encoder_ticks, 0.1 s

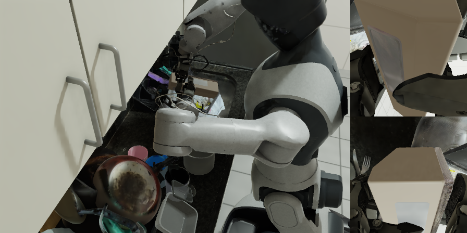R joints -103 92 112 -105 85 7 40, 422 -93 225, 25 9 -97, 34 -94 0, 95. L joints 157 63 -139 -112 -72 -28 15, 384 -109 209, 29 -95 -14, -20 -21 96, 64. Camera 39 899 1034, 27 -68 -68, -93 -36 -1
872,3097,3327,858,3016,2128,2497,95,3840,2761,470,772,1224,1731,2224,64

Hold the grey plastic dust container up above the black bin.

894,3092,3328,856,3016,2127,2516,96,3841,2762,470,773,1223,1732,2224,23
